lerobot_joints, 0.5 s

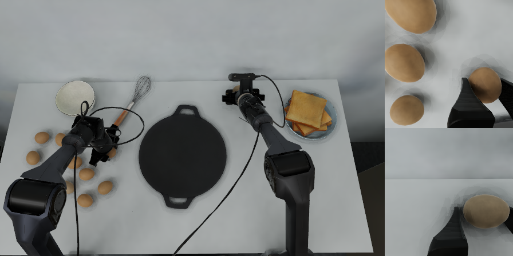R joints 10 135 -95 -23 16 29, 578 -217 12, 63 1 -78, 0 -100 -1, 64. L joints -9 115 -73 0 52 -74, 363 238 22, -2 0 -100, 90 -44 -2, 41. Camera 67 -48 985, 36 1 -93, -2 -100 -1
{"right_j1.pos": 9.8, "right_j2.pos": 135.0, "right_j3.pos": -95.2, "right_j4.pos": -22.9, "right_j5.pos": 15.9, "right_j6.pos": 29.5, "right_grip.pos": 64, "left_j1.pos": -8.9, "left_j2.pos": 115.4, "left_j3.pos": -73.3, "left_j4.pos": -0.1, "left_j5.pos": 52.1, "left_j6.pos": -74.3, "left_grip.pos": 41}

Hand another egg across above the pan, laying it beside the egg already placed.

{"right_j1.pos": 12.0, "right_j2.pos": 123.1, "right_j3.pos": -91.9, "right_j4.pos": -10.7, "right_j5.pos": 24.5, "right_j6.pos": 25.9, "right_grip.pos": 63, "left_j1.pos": -8.0, "left_j2.pos": 106.3, "left_j3.pos": -72.9, "left_j4.pos": -6.0, "left_j5.pos": 55.3, "left_j6.pos": -66.1, "left_grip.pos": 36}
